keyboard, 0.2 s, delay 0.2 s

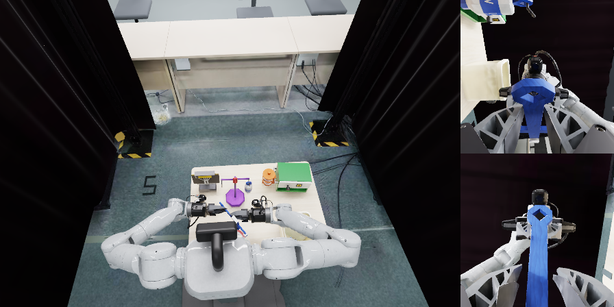R -6 1158 403, -100 6 2, 6 100 6, 40. L -47 1157 437, 100 -6 -3, -6 -100 -6, 20. Camera 1414, -1 83 56, 100 2 0

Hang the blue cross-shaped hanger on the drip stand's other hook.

R> d36 r2 w8 L> x20
